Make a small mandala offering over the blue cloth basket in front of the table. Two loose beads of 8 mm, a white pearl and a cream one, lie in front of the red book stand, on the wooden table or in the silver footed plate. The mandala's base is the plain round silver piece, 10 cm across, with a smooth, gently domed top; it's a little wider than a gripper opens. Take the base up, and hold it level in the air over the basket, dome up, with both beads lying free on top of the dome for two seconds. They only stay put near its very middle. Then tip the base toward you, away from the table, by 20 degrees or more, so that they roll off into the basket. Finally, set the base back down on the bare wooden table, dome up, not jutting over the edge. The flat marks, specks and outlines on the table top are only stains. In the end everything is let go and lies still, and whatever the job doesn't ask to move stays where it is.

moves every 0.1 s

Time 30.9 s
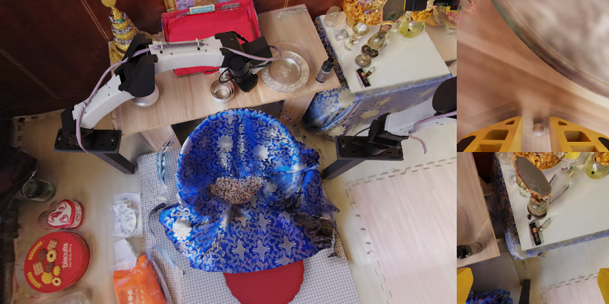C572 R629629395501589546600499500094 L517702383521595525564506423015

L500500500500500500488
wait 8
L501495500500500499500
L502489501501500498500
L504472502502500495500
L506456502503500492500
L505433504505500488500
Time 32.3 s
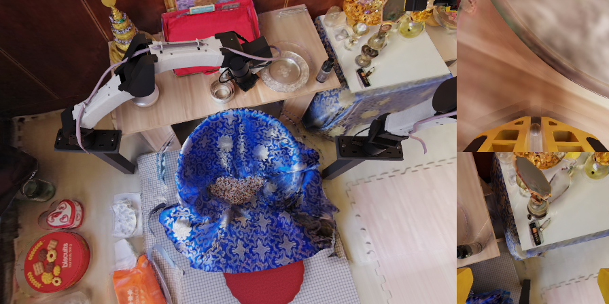C572 R629629395501589546600499500094 L517701383522594525564506423007

L504410506506500484500
L502420505506500486500
L486426508505500488500
L470439510503499492500
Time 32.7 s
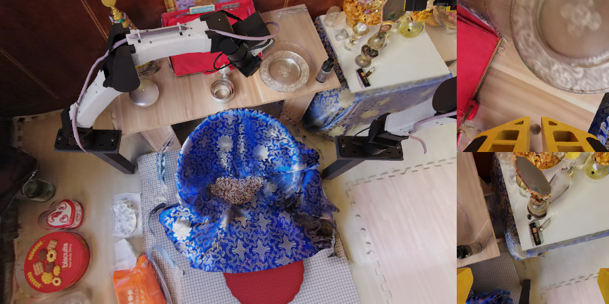C572 R629629395501589546600499500094 L518678384535588530564501423007

L451446512502499496500
L443443515502499494500
L444450510502500494500
L449461504502501495500
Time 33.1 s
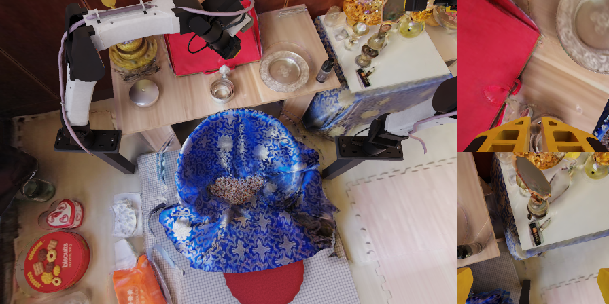C572 R629629395501589546600499500094 L504666389537586534568500426007

L453474499501502497500
L465485497
L463487496500502499500
L459487495
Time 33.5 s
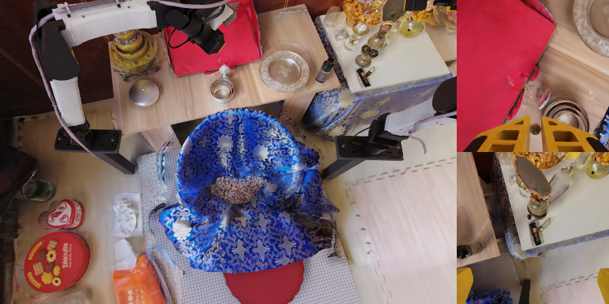C572 R629629395501589546600499500094 L491661390538585535568500427007

L452485494501501498500
L463484496501501497500
L463487493501501497500
L460494490501502497500
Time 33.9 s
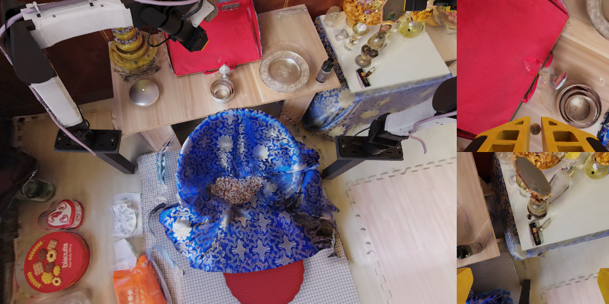C572 R629629395501589546600499500094 L479657389539584537570500428007

L452498488
L463495491
L465497489501502498500
L462504486501502498500
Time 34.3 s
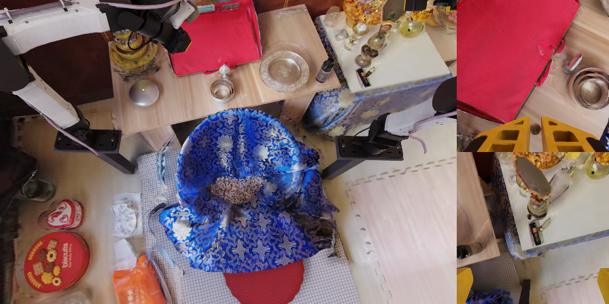C572 R629629395501589546600499500094 L468657387540583539570499429007

L454508483501501499500
L465503488
L467505487501502498500
L465512485501502498500
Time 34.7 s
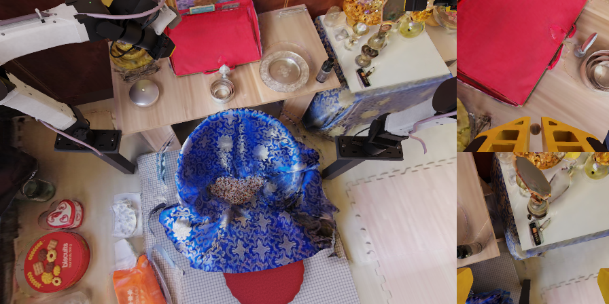C572 R629629395501589546600499500094 L458658385541581541571500430007

L458518481
L469512484500502498500
L471514484501502498500
L470520482
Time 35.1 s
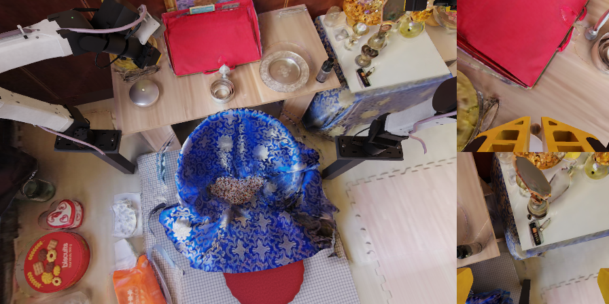C572 R629629395501589546600499500094 L446663381541580543572500431007

L463526479500502500500
L473519484
L476522484
L476528484500502500500
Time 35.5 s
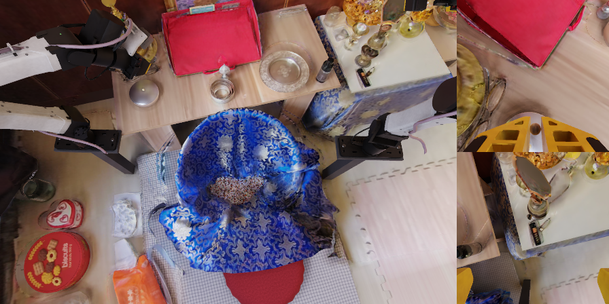C572 R629629395501589546600499500094 L437669377541580544573500432007

L472534481
L478527484
L485525487496502502500
L490524489495502503500
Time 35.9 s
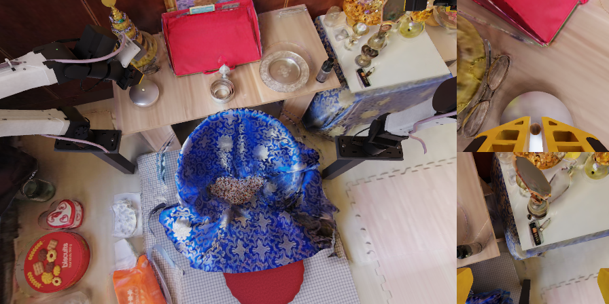C572 R629629395501589546600499500094 L431676374540580544573501432007

L491526490494502504500
L491525490494502504500
L492522491495502503500
L493519492496502503500
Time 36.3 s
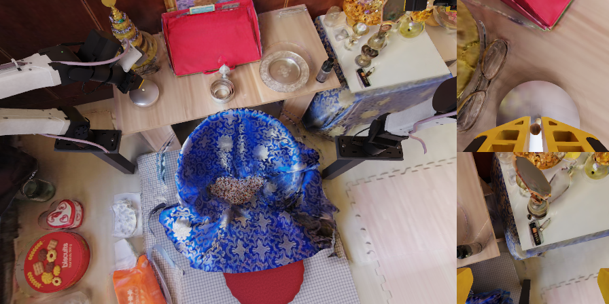C572 R629629395501589546600499500094 L429681372536584541574501432007

L494515492496502502500
L494515492496502502500
L494516492495502503500
L494519492494502503500
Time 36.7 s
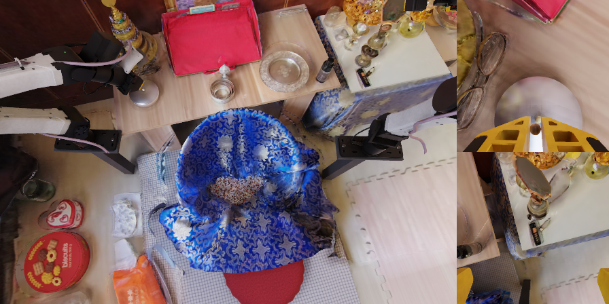C572 R629629395501589546600499500094 L428683372535585539574501432007

L494518492494502503500
L495514493496502502500
L496511493497502501500
L496509493498502500500
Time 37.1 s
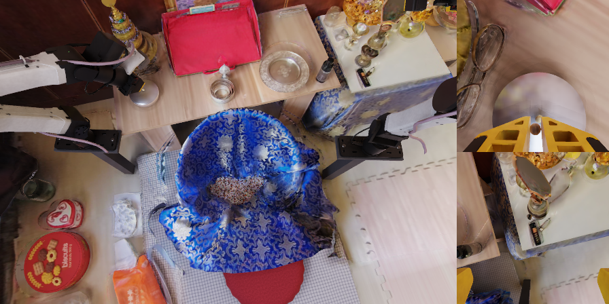C572 R629629395501589546600499500094 L428686372533587537574501432007

L496509493498502500500
L496509493498502501500
L496508493498502500500
L496508493498502500500
L496508493498502500500
L496508493498502500500
L496508493498502500500
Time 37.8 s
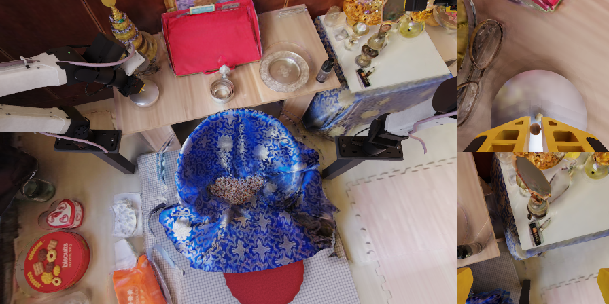C572 R629629395501589546600499500094 L428687371532587536573501432007

L497505495
L499501497
hold
hold
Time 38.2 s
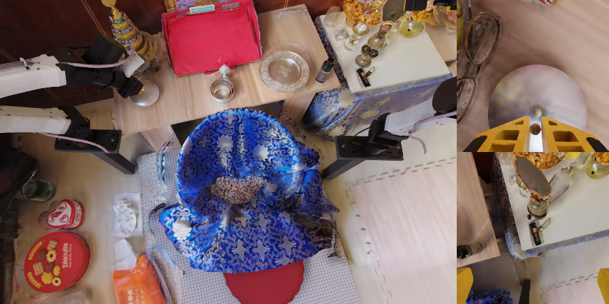C572 R629629395501589546600499500094 L427688370533588535573500431007

hold
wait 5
L499503500499500501500
L499506500498500502500
L499509500497500503500
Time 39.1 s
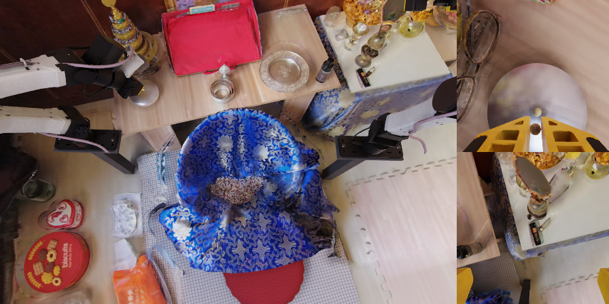C572 R629629395501589546600499500094 L427688370533588535572500431007

L500511499496500504500
L500510500497500503500
L500508500497500502500
L500508500497500503500
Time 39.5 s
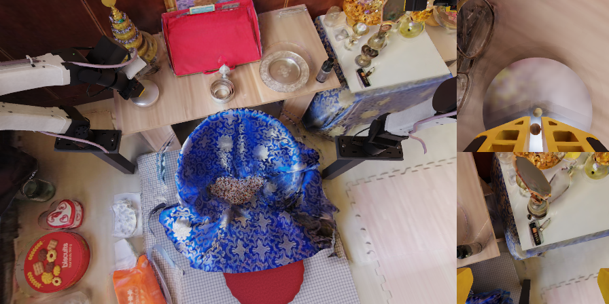C572 R629629395501589546600499500094 L426691369530590532572500431007

L500507499497500502500
L500506499498500502500
L500505500498500502500
L500506500
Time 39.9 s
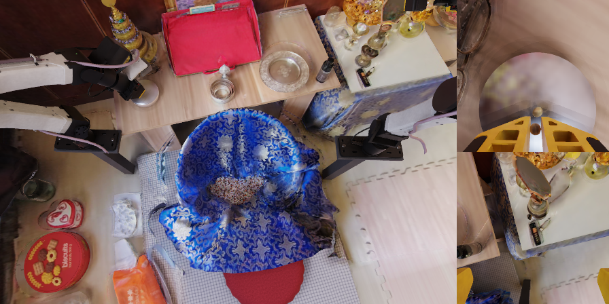C572 R629629395501589546600499500094 L426693369528592529572500431007

L500506500
L500505500498500502500
L500506500498500502500
L500507500498500502500
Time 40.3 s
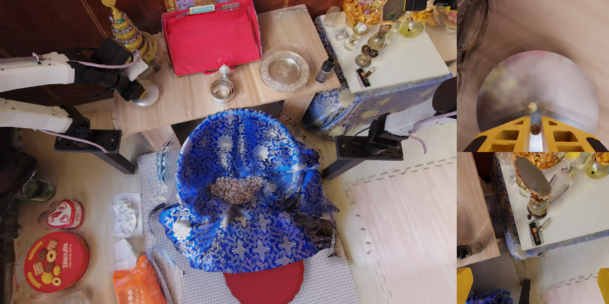C572 R629629395501589546600499500094 L426694369527592528572500431007

L500500500500500500500
L500500500
hold
hold
L500500500500500500540
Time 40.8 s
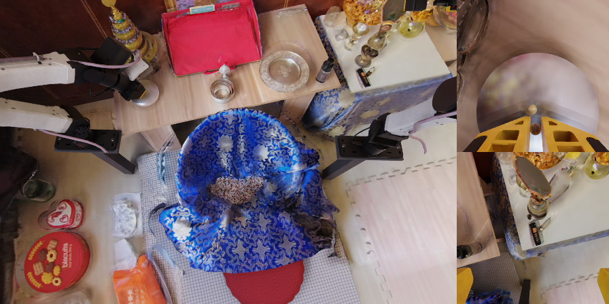C572 R629629395501589546600499500094 L426694369527592529572500431016

L500500500500500500540
L500500500500500500540
L500500500500500500540
L500500500500500500538
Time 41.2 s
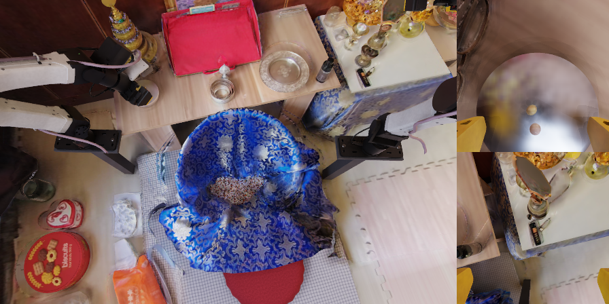C572 R629629395501589546600499500094 L426694369527592529572500431083

L500500500500500500518
hold
hold
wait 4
L498497498
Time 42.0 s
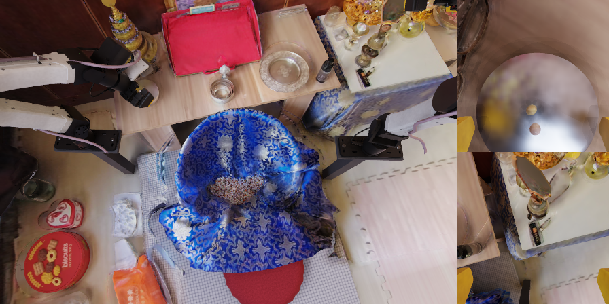C572 R629629395501589546600499500094 L426694369528592529572500431093

L496494496
L494491490500496499500
L494490487500491497500
L495492485499485495500
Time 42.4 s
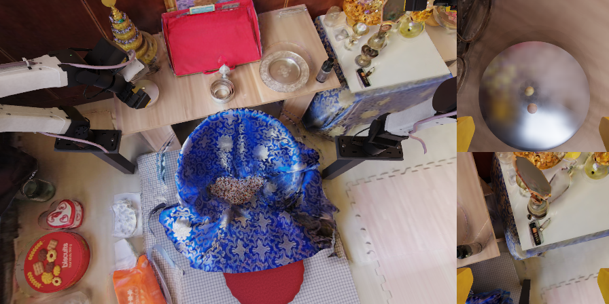C572 R629629395501589546600499500094 L425691367529591529573499432093

L496496485498482494500
L496499490498483496500
L495501492498483497500
L494503493498484498500
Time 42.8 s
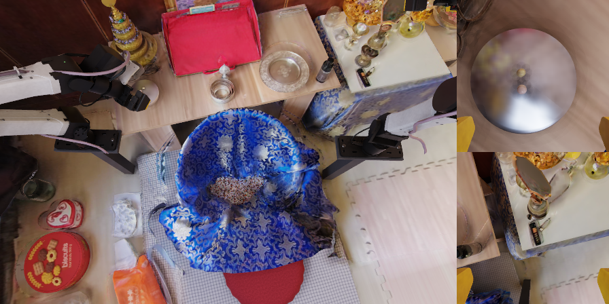C572 R629629395501589546600499500094 L424690362530590531582492444093

L493504492498485498500
L494505495498488500500
L494507497498492503500
L494509498497495505500
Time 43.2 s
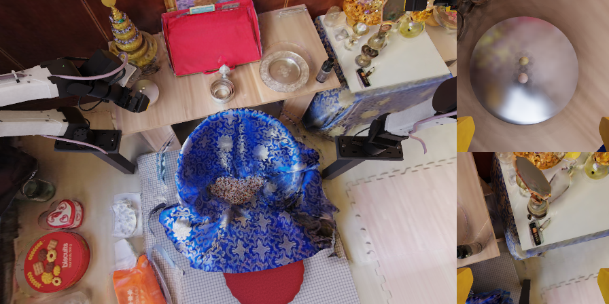C572 R629629395501589546600499500094 L424690360530590532586489451093

L494508499498497505500
L495506499499497504500
L496504499500498503500
L496503500500498503500
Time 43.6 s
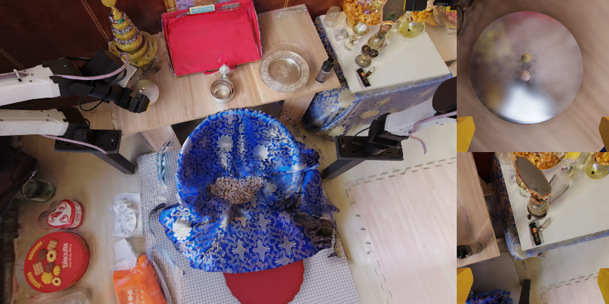C572 R629629395501589546600499500094 L423691360528591531587490452093

L496503500500498503500
L497503500500498503500
L497502500500498503500
L497502500500498503500
L497502500
L497502500
L497502500
L497502500
L497502500
L498501500
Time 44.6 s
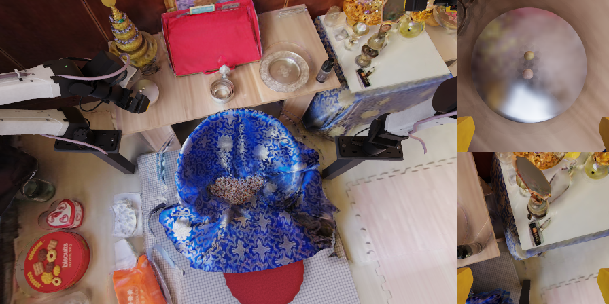C572 R629629395501589546600499500094 L423692360526591531588491453093

hold
hold
hold
hold
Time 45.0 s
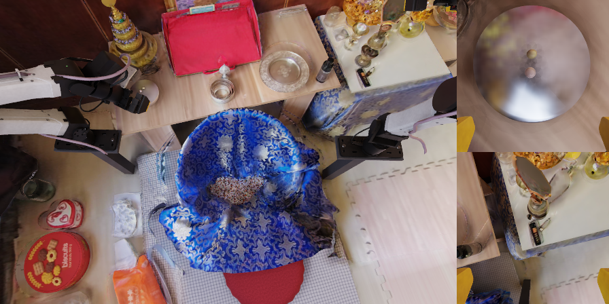C572 R629629395501589546600499500094 L422692360525592532588492454093

L501503502500500501500
L502507504499500502500
L503512507499499504500
L504514508499499504500
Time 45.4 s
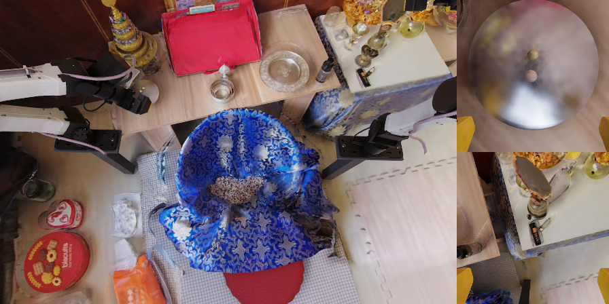C572 R629629395501589546600499500094 L423695361521593530589495454093

L503510507500499503500
L502508506500500502500
L503506506501500501500
L502507505501500502500
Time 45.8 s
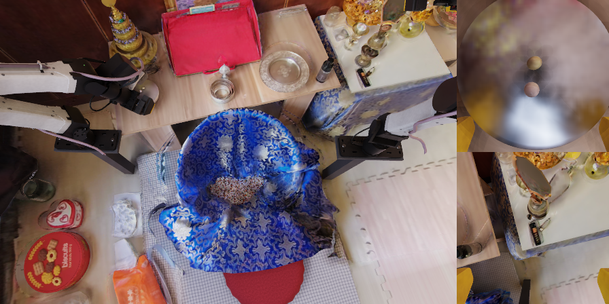C572 R629629395501589546600499500094 L423699362516595528589498455093

L501506505
L502504506
L503504507502499500500
L503503507
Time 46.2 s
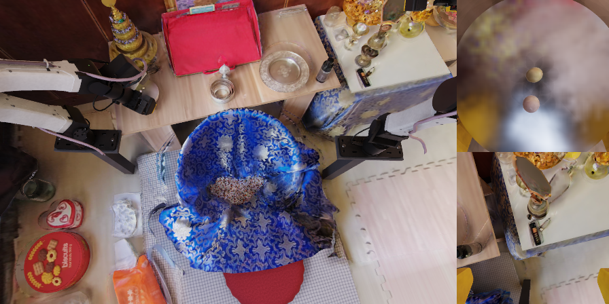C572 R629629395501589546600499500094 L424701363515595529589500455093

L502502506502499500500
L502500505
L502499505
L502499504
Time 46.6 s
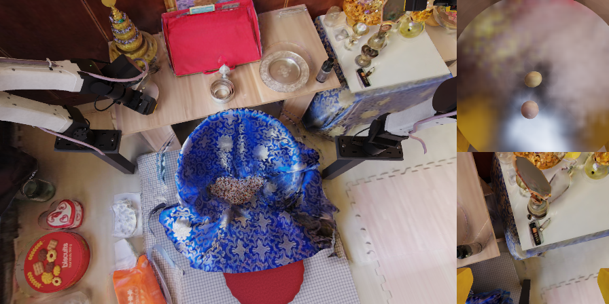C572 R629629395501589546600499500094 L424701363514595529589500455093

L502499504
L502499504
L502499504
L502499504
L501499502
L500500501
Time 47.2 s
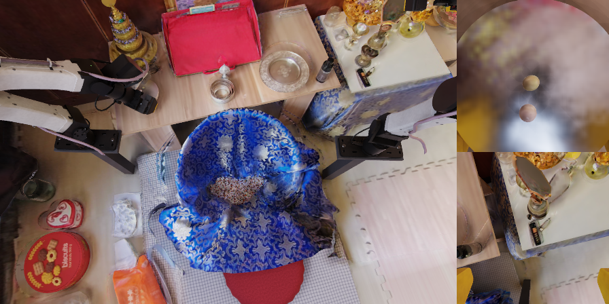C572 R629629395501589546600499500094 L424701364515594530590500455093

hold
L500500501501500500494
L500500501501500500494
L500500501501500500494
L500500500500500500504
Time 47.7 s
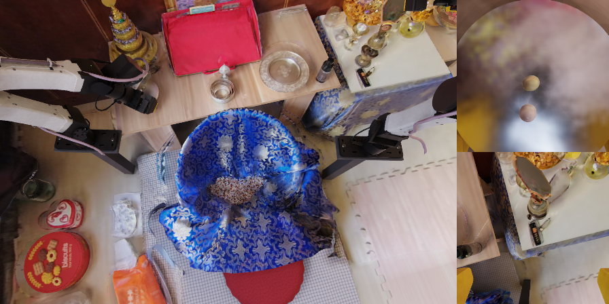C572 R629629395501589546600499500094 L424701364515594531590501456093

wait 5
L500497500
L500495500501500499500
L500487500
L500480500
L504469503503500497500
L509459508504500495500
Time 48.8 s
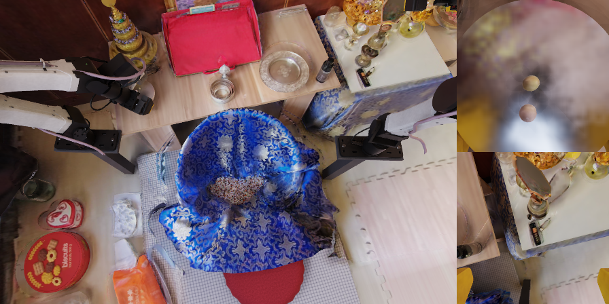C572 R629629395501589546600499500094 L421698362512595528590502456093

L518455507505503494500
L524457504504505495500
L534467496504510496500
L541474492503513496500
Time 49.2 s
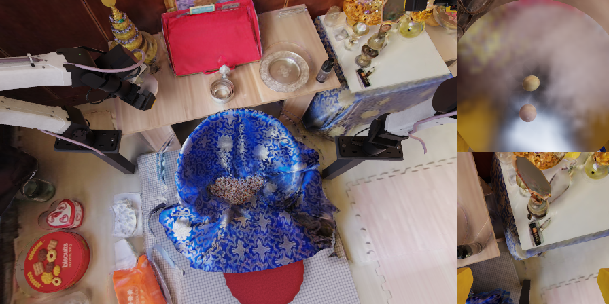C572 R629629395501589546600499500094 L428688361517594530585501448093

L533483493502510497500
L533488493501509498500
L538489491501511498500
L538489492501511497500
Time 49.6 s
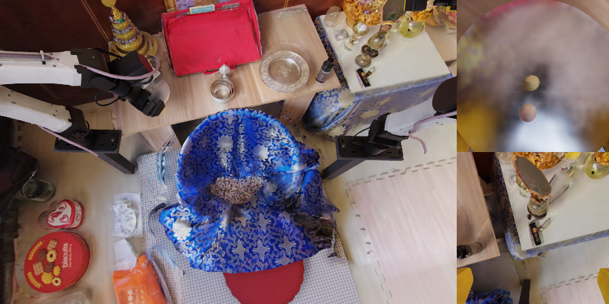C572 R629629395501589546600499500094 L437688357519595526578502437093

L541488491502512496500
L544489489502513496500
L540489490501512496500
L541489490501513497500
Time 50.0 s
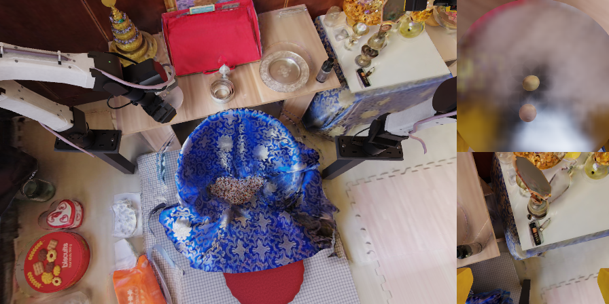C572 R629629395501589546600499500094 L448688352522595524570502428093

L544489488501515497500
L542489488501515496500
L542490487500516496500
L545490485499517497500
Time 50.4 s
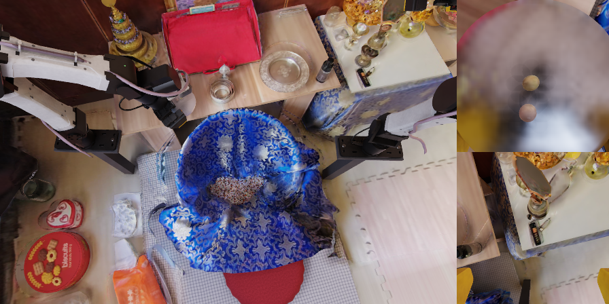C572 R629629395501589546600499500094 L458688348525594522559503420093

L543490485499515496500
L544490484499516496500
L545490483499517496500
L542490484499516497500
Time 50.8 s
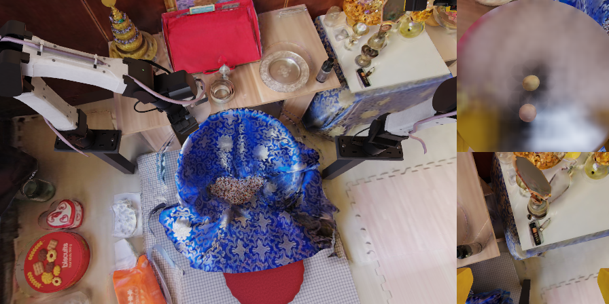C572 R629629395501589546600499500094 L468688345527595518549503413093

L543491483499517497500
L545490482499518497500
L540491483499517497500
L540492481498517497500
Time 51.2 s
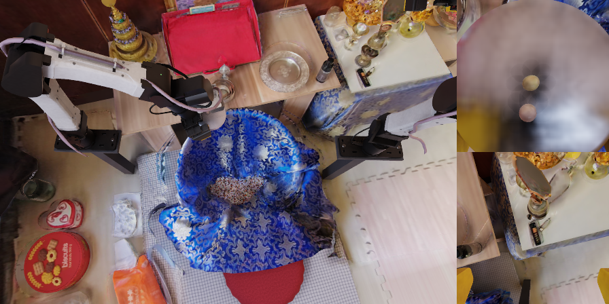C572 R629629395501589546600499500094 L481688339530594513534502406093

L541492481498518498500
L538492482498516498500
L534492483498516498500
L530492484498514498500
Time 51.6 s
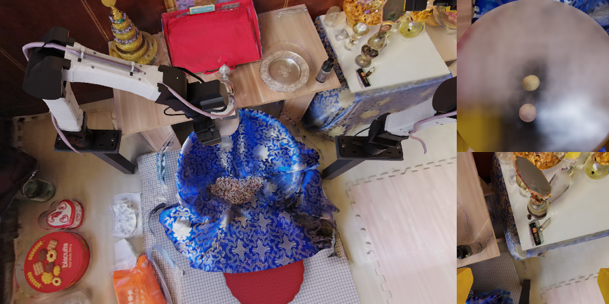C572 R629629395501589546600499500094 L490688336531594509523502403093

L529491485498513498500
L523492487498511498500
L520492488498510498500
L517492489498509498500
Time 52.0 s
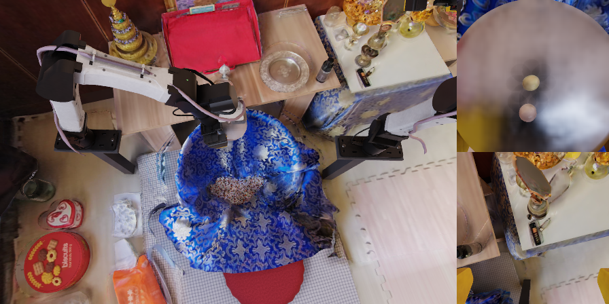C572 R629629395501589546600499500094 L496688333532595506514502401093

L517492490498508498500
L516492490498508498500
L515492490498507498500
L515492490498507498500
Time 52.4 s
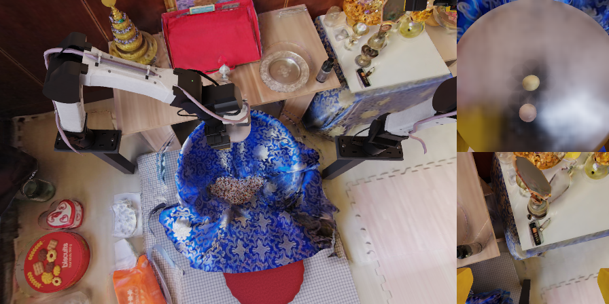C572 R629629395501589546600499500094 L499688332532595505509502400093

L515492490498507498500
L513492491498506498500
L510492492498505498500
L508492493498504498500
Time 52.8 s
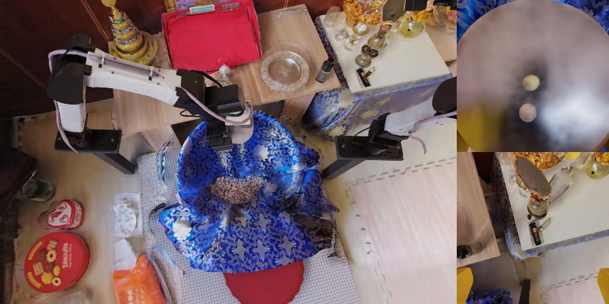C572 R629629395501589546600499500094 L500688331532595504507502400093

L507492493498503498500
L507492494498503498500
L506494495498503498500
L505495496498503499500
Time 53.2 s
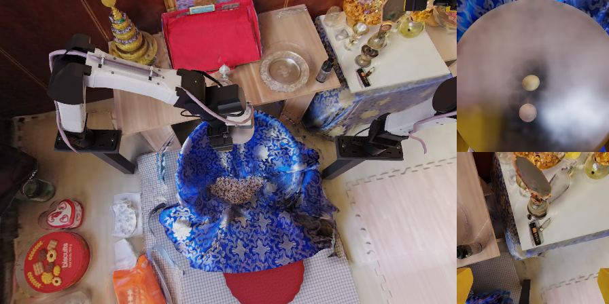C572 R629629395501589546600499500094 L501688331533594503505501400093

L505495496498502499500
L505495496
L505495497
L504495497
L504495497
L504495497
L504495497
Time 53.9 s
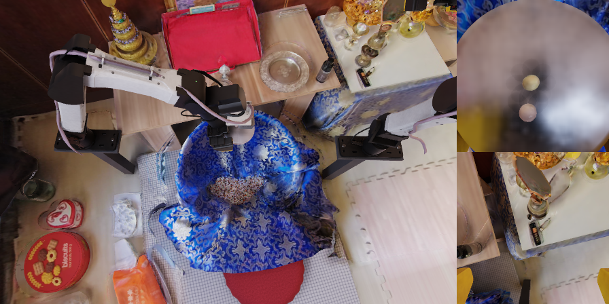C572 R629629395501589546600499500094 L501687330533595503505501400093

L504495497
L504496497
L502498498
hold
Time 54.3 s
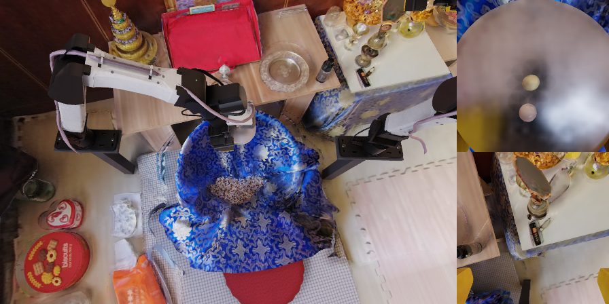C572 R629629395501589546600499500094 L502686330534594501504500400093

hold
hold
hold
hold
